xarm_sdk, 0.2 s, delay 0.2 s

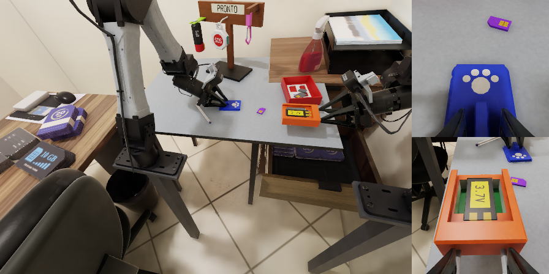R 221 -156 55, -3 91 -41, 100 3 0, 40. L 307 157 10, 6 -85 -53, -100 -8 1, 28. Camera -241 4 438, 62 29 -73, 28 -95 -14
right.set_servo_cartesian([221.4, -156.4, 55.2, -179.5, -65.9, 91.1])
right.set_gripper_position(349)
left.set_servo_cartesian([307.0, 157.1, 10.3, 179.4, -57.9, -85.2])
left.set_gripper_position(241)

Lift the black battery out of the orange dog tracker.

right.set_gripper_position(0)
left.set_servo_cartesian([297.5, 158.8, 60.3, 179.7, -55.3, -86.2])
left.set_gripper_position(243)
